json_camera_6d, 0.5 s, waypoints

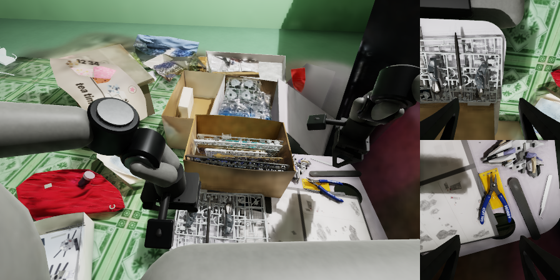R 355 45 574, 1 69 72, 46 -65 61, 59. L -74 149 456, 0 70 72, -100 -5 4, 60. Base. Camera 615, -1 -69 -72
{"right": {"position": [0.355, 0.045, 0.574], "rotation": [-0.890, -0.327, 0.319, 0.456, -0.646, 0.612], "gripper": 0.059}, "left": {"position": [-0.074, 0.149, 0.456], "rotation": [-0.063, 0.717, -0.694, -0.998, -0.047, 0.042], "gripper": 0.060}, "base": [0.000, 0.000, 0.000]}

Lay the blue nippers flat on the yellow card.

{"done": true}
